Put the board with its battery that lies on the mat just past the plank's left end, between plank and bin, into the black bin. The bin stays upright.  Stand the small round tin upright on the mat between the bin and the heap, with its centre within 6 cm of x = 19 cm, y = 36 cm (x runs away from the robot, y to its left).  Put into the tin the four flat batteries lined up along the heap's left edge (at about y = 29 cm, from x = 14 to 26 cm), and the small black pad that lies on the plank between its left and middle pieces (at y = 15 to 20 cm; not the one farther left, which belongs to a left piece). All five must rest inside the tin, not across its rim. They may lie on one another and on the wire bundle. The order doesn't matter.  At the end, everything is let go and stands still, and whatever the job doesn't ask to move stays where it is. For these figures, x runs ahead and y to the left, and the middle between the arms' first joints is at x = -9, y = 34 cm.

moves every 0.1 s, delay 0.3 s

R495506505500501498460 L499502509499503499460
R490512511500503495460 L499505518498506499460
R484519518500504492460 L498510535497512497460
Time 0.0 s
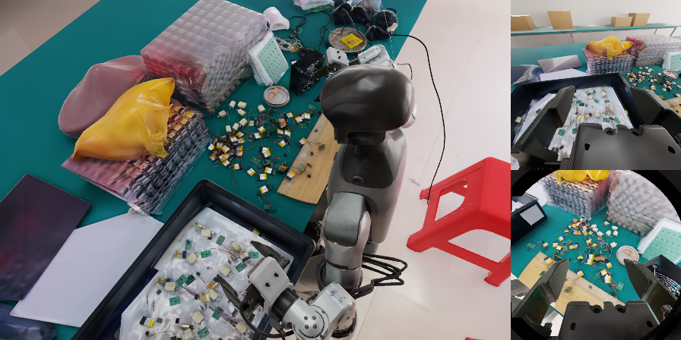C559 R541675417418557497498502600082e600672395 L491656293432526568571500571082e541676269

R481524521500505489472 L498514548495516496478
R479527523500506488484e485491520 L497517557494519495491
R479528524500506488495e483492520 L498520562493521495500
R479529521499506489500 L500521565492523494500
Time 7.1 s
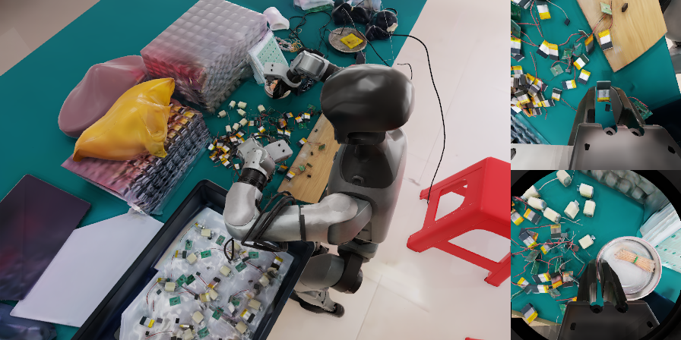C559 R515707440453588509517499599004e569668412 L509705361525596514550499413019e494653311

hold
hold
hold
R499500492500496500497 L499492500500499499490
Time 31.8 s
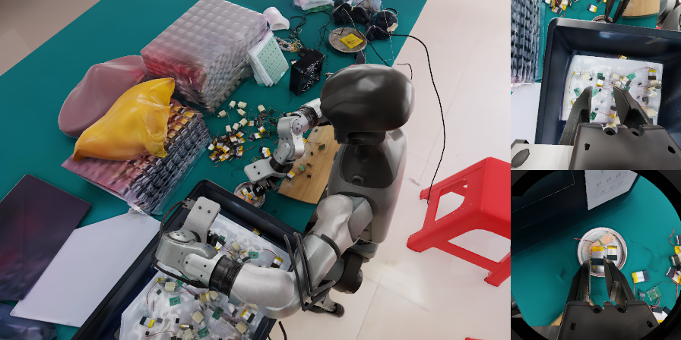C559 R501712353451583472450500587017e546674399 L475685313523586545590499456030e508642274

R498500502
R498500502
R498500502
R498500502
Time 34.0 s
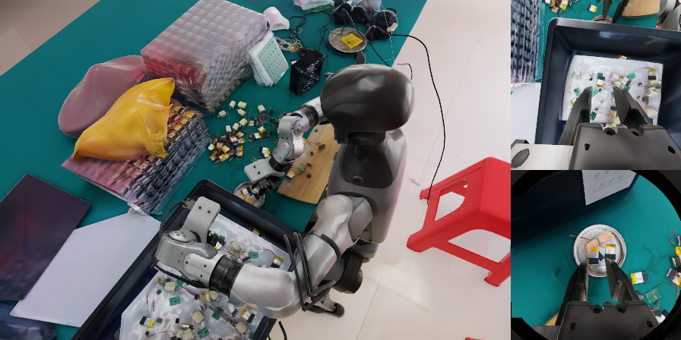C559 R500713355452583471448500585028e547673401 L475685313523586545590499456030e508642274

R493502536503491495500
R494502527502494497500
R497501513501496498500
R497500508
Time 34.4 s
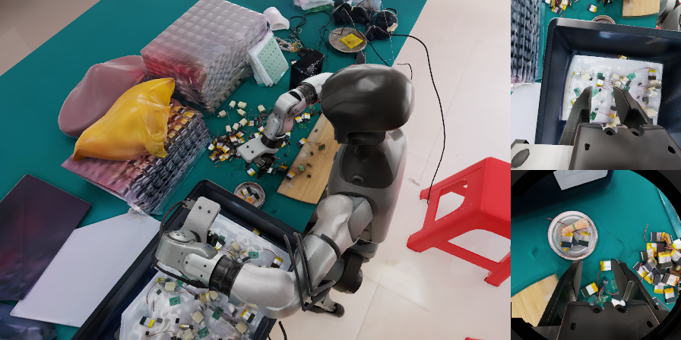C559 R498710371461587469438500578043e547662409 L475685313523586545590499456030e508642274

R498499503
R497498503
R497498503
R497498502
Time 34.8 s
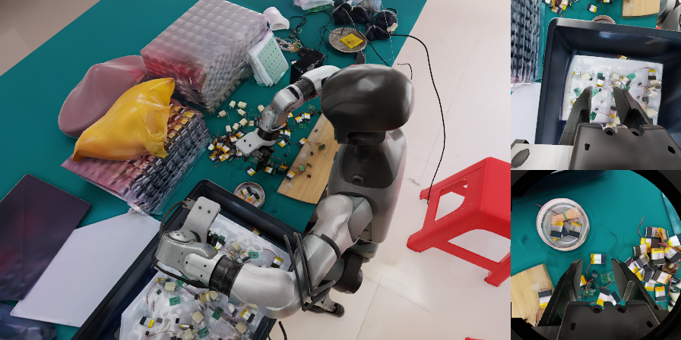C559 R497711375465588467434502575043e547658410 L475685313523586545590499456030e508642274

R498499501
R498499501
hold
hold
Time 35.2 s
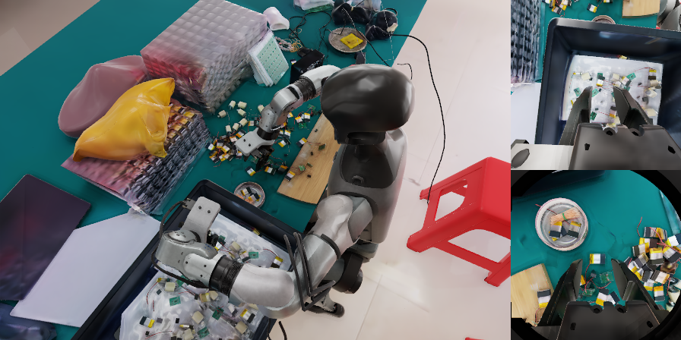C559 R497711375465588468434501575043e547658411 L475685313523586545590499456030e508642274

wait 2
R502508500500501500500
R503516500
R502518499500502501500
R501516499
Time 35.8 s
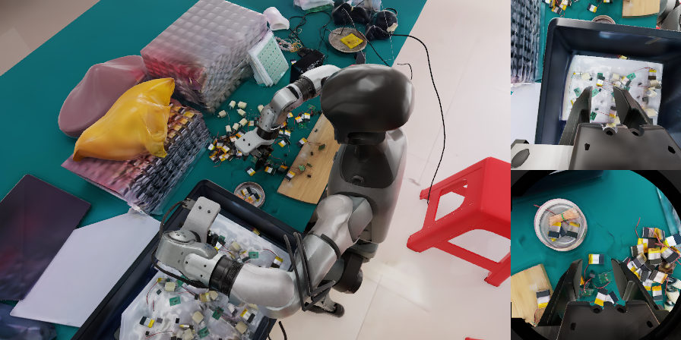C559 R497711376465588468434501575043e547658410 L475685313523586545590499456030e508642274

R501512499
R501510500
R501509499
R501509499
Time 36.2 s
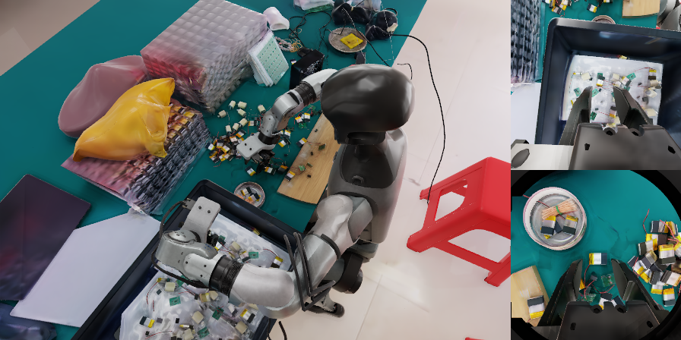C559 R497716376464588469435500576043e548661410 L475685313523586545590499456030e508642274

R501507499
R501505499
R503505499500500498477
R504505499500500498477
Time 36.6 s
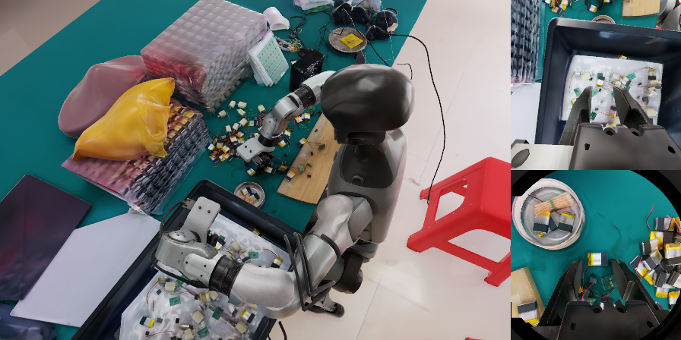C559 R497719376463588469436499576043e549662409 L475685313523586545590499456030e508642274

R504505501500500498488
R504504501500500498491
R504504501500500498491
R504504501501501498491
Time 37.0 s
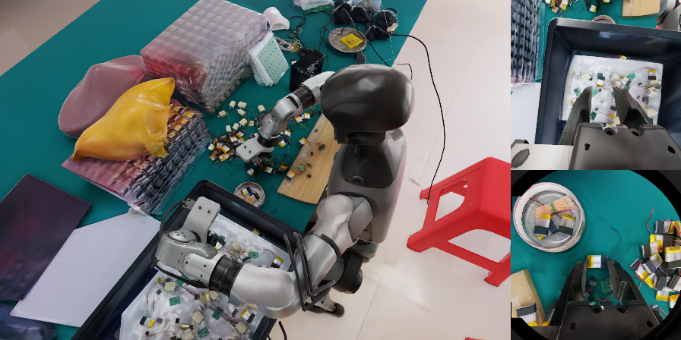C559 R496719375462587468435500576030e548662409 L475685313523586545590499456030e508642274

R504496500
R504488499
R502477487500499499490
R497468474498497501490
